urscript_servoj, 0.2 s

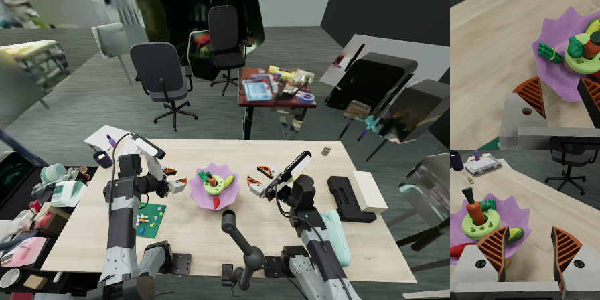R joints 4 42 31 -4 -40 -9, 277 -109 259, 69 70 -19, 71 -70 -2, 58. L joints 16 57 64 -63 38 41, 256 201 258, 59 -47 -65, -61 -79 1, 52. Camera -130 -7 877, 66 3 -75, 3 -100 -1
servoj([0.0733, 0.7283, 0.5467, -0.0738, -0.6970, -0.1503]) # right
rq_move(118) # right
servoj([0.2819, 1.0000, 1.1230, -1.1057, 0.6658, 0.7194]) # left
rq_move(133) # left

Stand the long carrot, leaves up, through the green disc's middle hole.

halt
